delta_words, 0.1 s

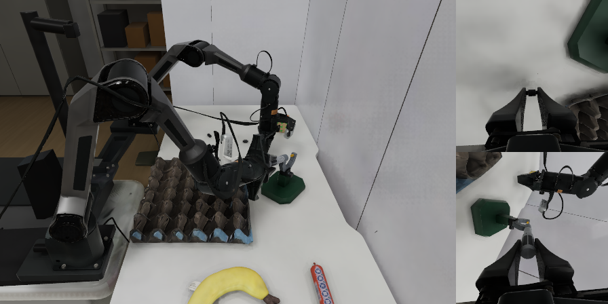R 113 449 617, 63 31 71, 6 -93 35, 24. L 134 557 852, -1 100 -7, -31 -7 -95, 21. Camera 598, 0 56 83, 100 0 0

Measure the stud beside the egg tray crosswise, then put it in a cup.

R tipaway 0 close 7 L right 11 up 57 near 31 tipnear 11 ccw 23 tipright 1 close 10
